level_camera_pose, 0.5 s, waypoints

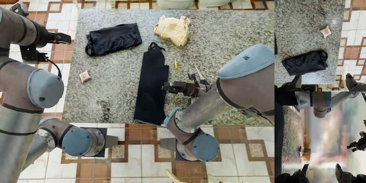R 148 775 277, -99 -6 12, 7 -100 0, 56. L -312 500 363, 1 89 46, -100 0 2, 87. Camera 920, 0 95 30, 100 0 0
R537694319401494512507400500056 L422625341501589546400500502087

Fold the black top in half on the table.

R562673316403523512477403503088
